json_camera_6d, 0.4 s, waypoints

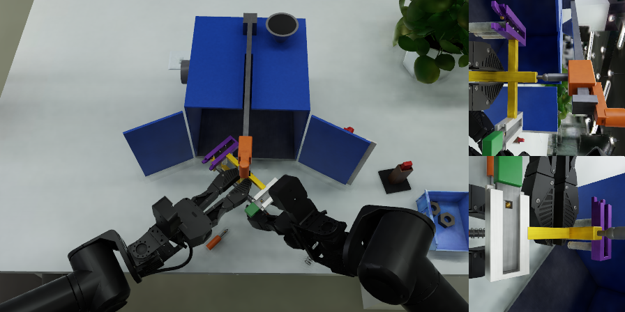R 53 106 850, -48 -13 87, 72 -62 30, 36. L 21 43 805, 72 -59 37, 70 64 -33, 14. Camera 871, -1 -46 -89
{"right": {"position": [0.053, 0.106, 0.850], "rotation": [-0.500, -0.775, -0.387, 0.724, -0.619, 0.304], "gripper": 0.036}, "left": {"position": [0.021, 0.043, 0.805], "rotation": [0.043, -0.492, -0.869, 0.696, 0.639, -0.328], "gripper": 0.014}}

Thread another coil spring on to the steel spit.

{"right": {"position": [0.054, 0.100, 0.840], "rotation": [-0.504, -0.770, -0.391, 0.723, -0.624, 0.297], "gripper": 0.036}, "left": {"position": [0.021, 0.044, 0.805], "rotation": [0.042, -0.491, -0.870, 0.696, 0.639, -0.327], "gripper": 0.000}}
